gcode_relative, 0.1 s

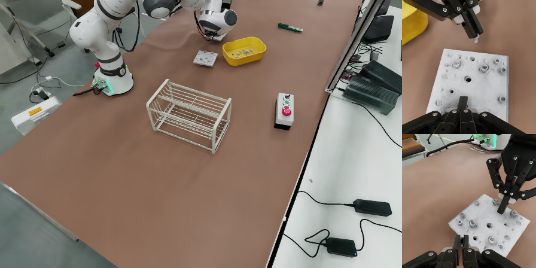R 245 59 72, -55 52 -65, 70 71 -2, 8. L 241 174 50, 7 -53 -85, -99 -14 0, 0. Camera 861 -1133 869, -30 51 -81, 87 50 -1

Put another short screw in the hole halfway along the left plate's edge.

T1 G91 G1 X0.4 Y1.4 Z-0.8 A0.0 B0.0 C0.0 S0.5
